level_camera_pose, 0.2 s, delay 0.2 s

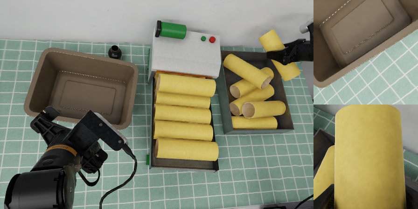R 511 580 420, -47 77 44, 79 15 59, 53. L -91 499 103, -3 85 53, 74 37 -56, 99. Camera 733, 16 93 33, 99 -17 0
R628645355453577544579515559053 L477625276497585553574537444099

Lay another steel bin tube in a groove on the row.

R611624344447572545563499577042 L477625276497585553574537444100
